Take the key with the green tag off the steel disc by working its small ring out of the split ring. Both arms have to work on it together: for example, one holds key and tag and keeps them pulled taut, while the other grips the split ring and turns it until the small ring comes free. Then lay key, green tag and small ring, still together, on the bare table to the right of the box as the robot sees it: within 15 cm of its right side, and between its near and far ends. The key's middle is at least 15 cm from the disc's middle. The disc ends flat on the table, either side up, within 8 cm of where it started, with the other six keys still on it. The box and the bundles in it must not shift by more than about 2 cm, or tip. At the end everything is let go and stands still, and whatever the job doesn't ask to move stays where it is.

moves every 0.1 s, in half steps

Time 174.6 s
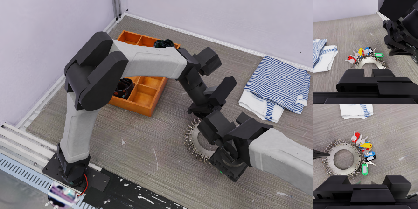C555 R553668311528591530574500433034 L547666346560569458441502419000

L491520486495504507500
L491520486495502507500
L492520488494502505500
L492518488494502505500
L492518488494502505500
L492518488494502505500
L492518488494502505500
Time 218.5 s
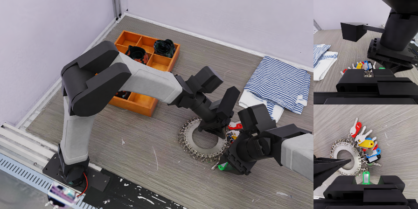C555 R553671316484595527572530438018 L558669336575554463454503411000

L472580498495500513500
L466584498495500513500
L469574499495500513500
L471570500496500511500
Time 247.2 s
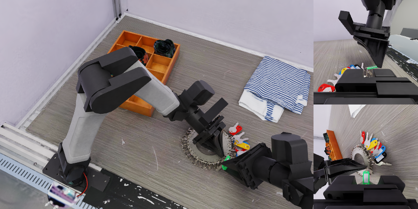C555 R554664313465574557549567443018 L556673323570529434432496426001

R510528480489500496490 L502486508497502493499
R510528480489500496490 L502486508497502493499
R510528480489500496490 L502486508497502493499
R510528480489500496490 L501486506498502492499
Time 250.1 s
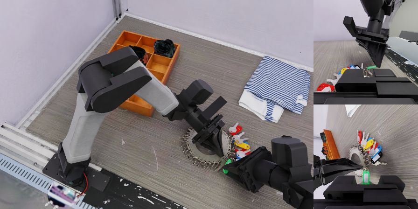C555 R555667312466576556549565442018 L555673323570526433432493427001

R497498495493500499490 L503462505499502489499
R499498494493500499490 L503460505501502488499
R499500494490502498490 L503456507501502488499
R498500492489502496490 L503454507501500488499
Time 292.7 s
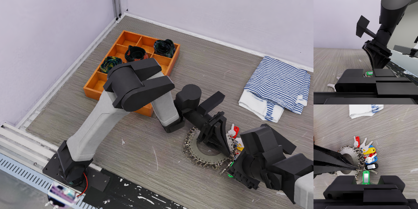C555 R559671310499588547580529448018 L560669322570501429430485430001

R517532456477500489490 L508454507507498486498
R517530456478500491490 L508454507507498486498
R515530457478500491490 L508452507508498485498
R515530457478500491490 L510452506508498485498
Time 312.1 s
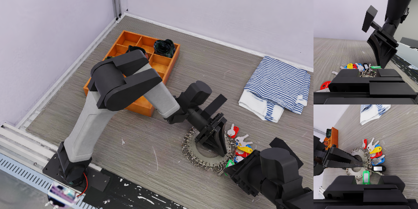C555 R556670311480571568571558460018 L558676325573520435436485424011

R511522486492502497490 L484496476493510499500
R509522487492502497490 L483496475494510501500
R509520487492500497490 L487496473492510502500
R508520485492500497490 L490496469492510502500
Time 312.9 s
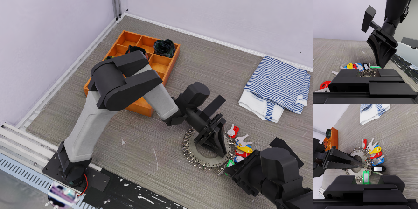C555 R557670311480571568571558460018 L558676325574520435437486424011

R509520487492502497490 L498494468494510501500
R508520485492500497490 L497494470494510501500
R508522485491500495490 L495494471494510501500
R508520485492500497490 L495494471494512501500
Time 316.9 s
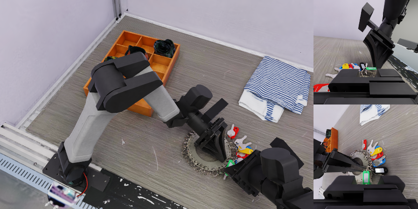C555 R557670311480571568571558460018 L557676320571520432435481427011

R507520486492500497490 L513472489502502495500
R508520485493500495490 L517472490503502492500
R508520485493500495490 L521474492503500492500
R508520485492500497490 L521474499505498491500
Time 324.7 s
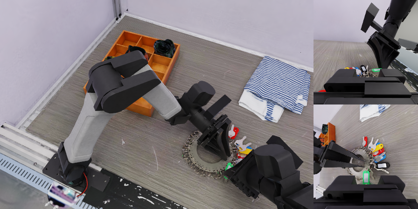C555 R555667308482576562573553457018 L559672321570518431433483427018

R492470520509504505490
R492470520509504505490
R492470520509504505490
R492470520509504505490
R492470520509504505490
R491472518509504505490
R493480512506504504490
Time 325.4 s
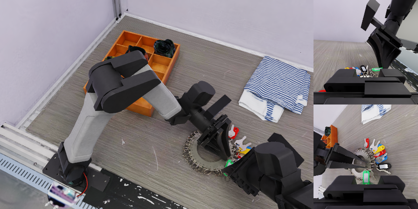C555 R554664309482575564572554457018 L559672321570518431433483427018

R495488507
R496490506
R496492506
R496492506
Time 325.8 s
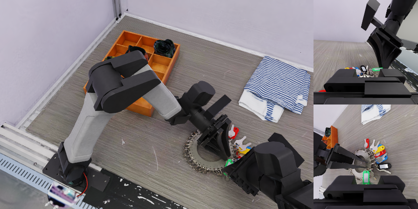C555 R554664309482575564572554456018 L559672321570518431433483427018

R496492506
R496492506
R496492506
R496492506
R496492506
R496492506
R497494504
R497494504
R497496504
R497496504
R497496504
R497496504
R497496504 L499498498
R497496504 L498496501
R497496504 L496490500
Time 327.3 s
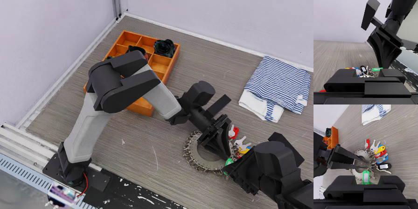C555 R554663309482574564571555456018 L559671321570518431433484427018

R497496504 L492486502
R499496503 L489486496
L486490493
L483496488
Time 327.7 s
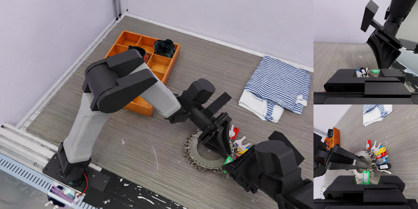C555 R553662310482573565571556457018 L559669321571518432433485427018

R501504497 L481504484
R501504497 L487508482
R501504497 L493506481
R501504497 L500502482
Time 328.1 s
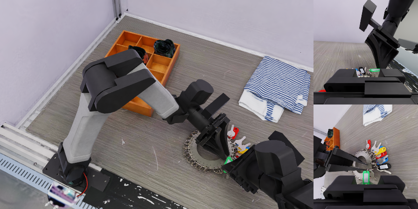C555 R553662310482573565571556457018 L557669320571518432433484427018

R503504496 L505502482
R501504497 L506502480
R501504497 L504504480
R501504497 L501504484
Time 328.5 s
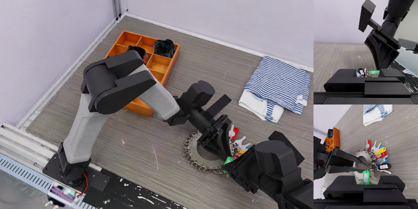C555 R553662310482573565571556457018 L558669319571518431433484427018

R501504497 L501504488
R501504497 L499506489
R501504497 L499506489
R501504497 L497506488
R501504497 L497506488
R501504497 L497506488
R501504497 L497506488
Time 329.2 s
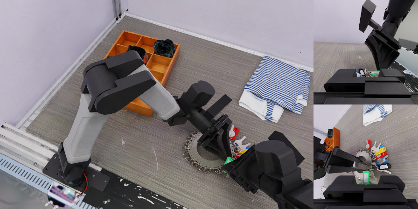C555 R553662310482573565571556457018 L559669319571518432434485427018

R501504497 L497506488
R501504497 L497506490
R501504497 L497506490
R501504497 L497506490
R501504497 L497506490
R501504497 L497506490
R501504497 L496506491
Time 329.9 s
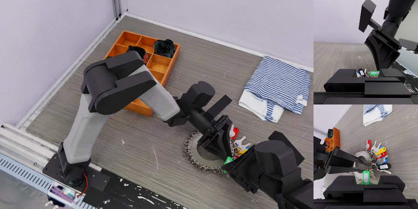C555 R553662310482573565571556457018 L559669319571518432434485427018

R501504497 L496506491
R501504497 L497504493
R501504497 L498502496
R501504497
R501504497 L498502496
R501504497
R501504497
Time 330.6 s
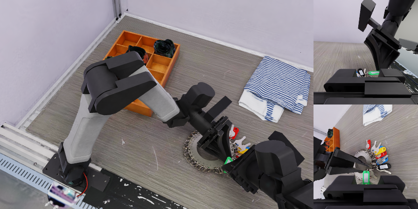C555 R553662310482573565571556457018 L559669318571518432434484427018

R501504497
hold
hold
hold
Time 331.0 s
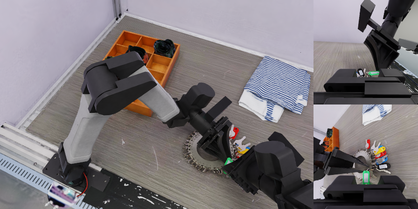C555 R553663310482574565571555457018 L558669318571518432434484427018

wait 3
L501502497
L503504496
L506504495
L505508493
L505512493
R505500496 L505516493
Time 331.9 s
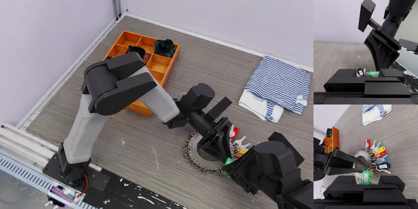C555 R554663310482574565571555457018 L559669317571518432434484426018

R509502491 L506520495
R514506487 L506522495
R517510485 L505526496
R519512484 L502524499
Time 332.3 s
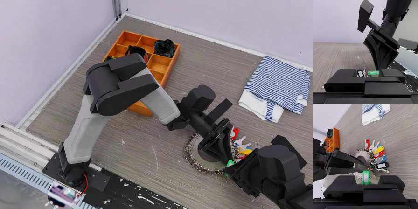C555 R554663308481573566570557457018 L559670316571518432433485427018

R521516483 L501522502
R516514483 L499520503
R515516484497496495490 L499520503
R515518484497496495490 L499522503
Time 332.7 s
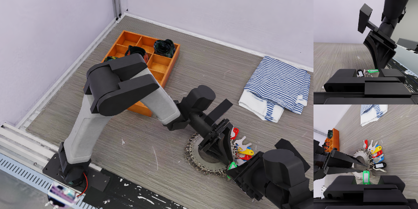C555 R556664307481572567570558458018 L559670316571517432433486427018

R516520483496498495490 L499522503498500505500
R515518486496498495490 L499522503
R514514487 L499522503498500505500
R510514489496498495490 L499522503498500505500
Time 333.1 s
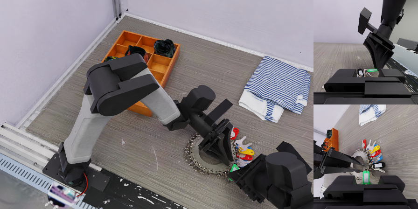C555 R558665306481572567570558458018 L559670316571517432433486427018

R510512489496498495490 L499522503498500505500
R509512491496498495490 L499518503
R509512491496498495490 L501510502
R509512491496498495490
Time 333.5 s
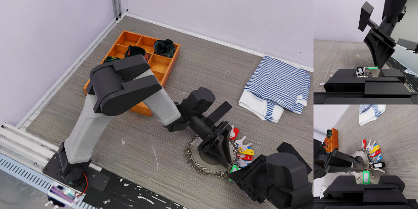C555 R558666306481572567570558458018 L559673316571518431434483427018

R507510492496498495490 L502498504
R507510492496498495490 L502498504
R507510492496498495490 L502498504
R507510492496498495490 L502498504
R507510492496498495490 L502498504
R507510492496498495490 L502498504
R507510492 L502498504
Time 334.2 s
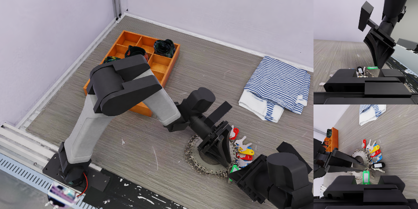C555 R558666306480572567571558459018 L559673316570518431434483427018

R507510492 L504498503
R505510493
R504508494
R502506495
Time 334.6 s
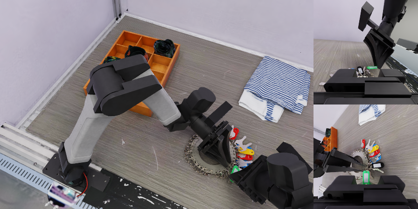C555 R559666305481573566571556458018 L559673316570519431434483427018

R502506495
R502504495
R502504495
R502504495
R501504497
R501504497
R501504497
R501504497
R501504497
R501504497
L502498499
L503496496
L505492496
L507494492
L509494491
L510494489
L511496486
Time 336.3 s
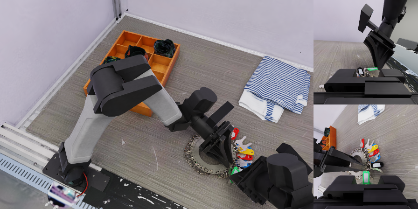C555 R559667305481573565572556458018 L560672316570519431433484427018

L510496489
L507498492
L504498494
L505498496
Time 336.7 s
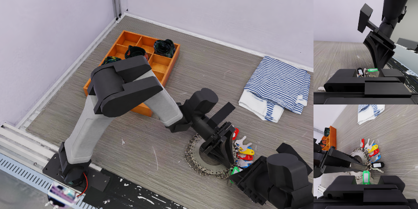C555 R559667305481573565572556458018 L561672315570519431433484427018

L505498496498498501482
L504498494498498501482
L504498494498498501495
L502498495
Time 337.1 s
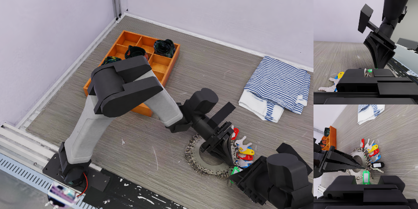C555 R559667305481573565572556458018 L561672315571518432433485427000

L502500495
L499500494
L499500494
L499500494
L499500494
L499500494
L499502494
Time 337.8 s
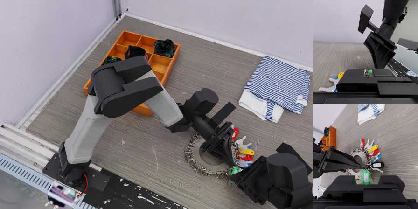C555 R559667305481574565572555458018 L561671315571518432434485427000

L498502496
L498502496
L496502497
L496502497
L496502497
L496502497
L496504497
L496502497
L496502497
L496504497
L496504497
L496504497
L497504499
L496504497
L497504499
L496504497
L496504497
L497504499
L497504499
L497504499
L497504499
L496504497
L497504499
L497504499
L494502501
L491504504
L486504509
L484504512
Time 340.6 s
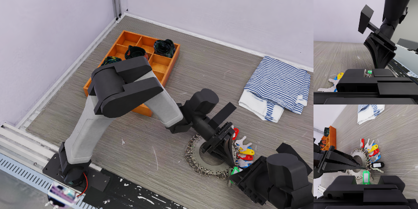C555 R559667305481574565572555458018 L562671315571518432434484427000

L482504509499502503515
L481504507498502501515
L483504506498502501514
L484502503
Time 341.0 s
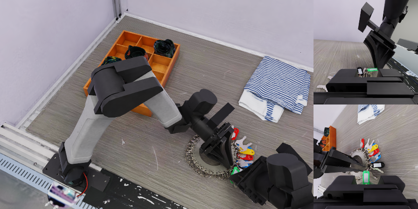C555 R559667305481574565572555458018 L560673315571519432434483427015

L492498502
L496498500
L498496496
L503496492
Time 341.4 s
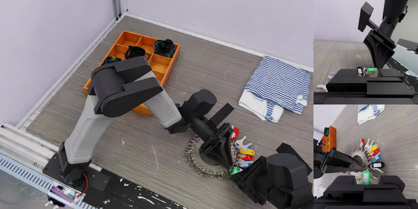C555 R559667305481574565572555458018 L560673315571519432434483427015

L507498492
L510500489
L510500489
L510500493
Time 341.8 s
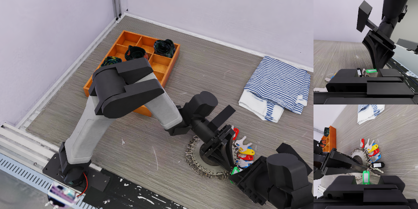C555 R559667305481574565572555458018 L561673313570518431434483427015

L508498498
L507498501
L507498501
L508498503
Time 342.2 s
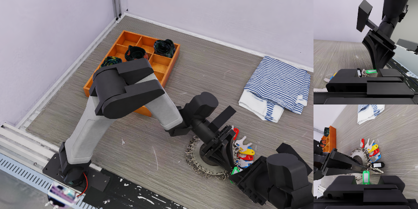C555 R559667305481574565572555458018 L561673312571518432434483427015

L506498504
L505498502
L506498504
L505498502
L506498504
L506498504
L506498504
L506498504
L506498504
L505496502
L505496502
L505496502
L505496502
L505496502
L505496502
L504496503
L503498501
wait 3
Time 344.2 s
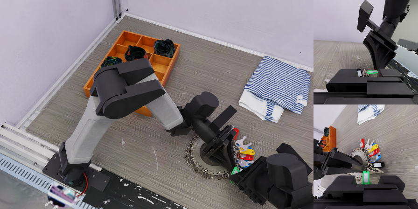C555 R559667305481574565572555458018 L562673313571518432434483427015

L500498500500502500485
L500498500500502500485
L503498501
L501500502
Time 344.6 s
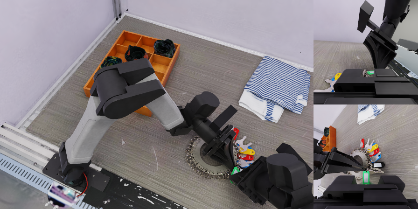C555 R559667305481574565572555458018 L562672313571518432434483427003

hold
L498500501
hold
hold
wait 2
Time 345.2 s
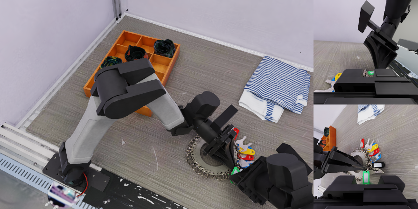C555 R559667305481574565572555458018 L563672313571518432434483427003

hold
hold
R500496500 L498498501504500503497
R501494502 L496496502507500505497
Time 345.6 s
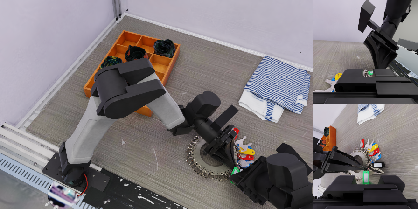C555 R559667305481574565572555458018 L563673313570519432434483427001

R501490502 L497490504511500510500
R500484504 L496482506518500514500
R501482506 L495480509522498518500
R502478508 L495478507527498518499
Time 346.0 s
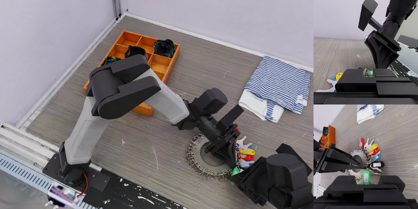C555 R559667304482574564572555457018 L563672314568528432434483427001

R502480508 L493482503528498522499
R502480508 L490488503529498524499
R503484505 L491488504532498525499
R503484505 L489486505534498524499
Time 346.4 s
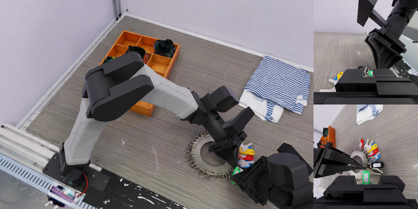C555 R559667305482574564571555457018 L563671314564542435435483426001

R503484505 L488486508534498524499
R502484504 L486484509534498524499
R502484504 L485484511534498524499
R502484504 L485484511534498524499
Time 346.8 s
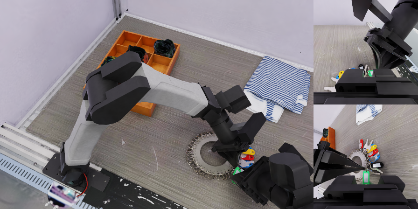C555 R560667305482574564571555456018 L563670314556560443437487424001

R502486504 L487486511530498521499
R504486503 L487490511524498517499
R502486504 L488496508517498512499
R502486504 L490500507511498508499
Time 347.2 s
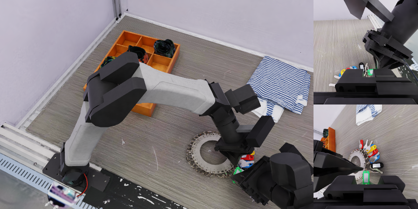C555 R560667305482574565571555456018 L563669315551569449437490423001

R501486502 L492502506507498505499
R501486502 L496498506505498502499
R502488504 L500496504
R502488504 L502496504
